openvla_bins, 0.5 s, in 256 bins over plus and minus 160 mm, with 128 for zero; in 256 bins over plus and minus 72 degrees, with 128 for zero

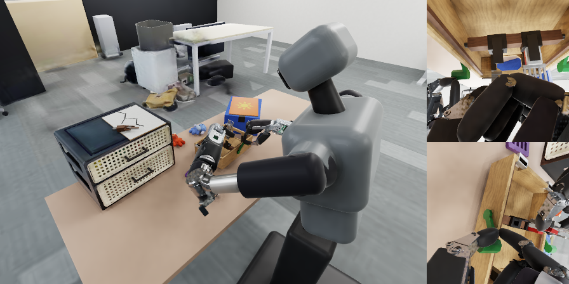R 136 2 987, -68 59 44, -70 -70 -13, 0, tips 24 39 154, 9 47 145, -2 34 79, -16 33 80, -26 24 71. L 71 -39 1000, 52 17 84, -71 -46 53, 18, tips -23 26 160, -10 54 147, 2 34 81, 17 33 81, 27 23 72. Camera 679, 0 -81 -59

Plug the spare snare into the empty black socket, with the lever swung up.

128 128 128 128 128 128 0 128 128 128 128 128 128 128 128 128 128 128 128 128 128 128 127 126 132 131 121 128 0 128 128 128 128 128 128 128 128 128 128 128 128 128 128 128
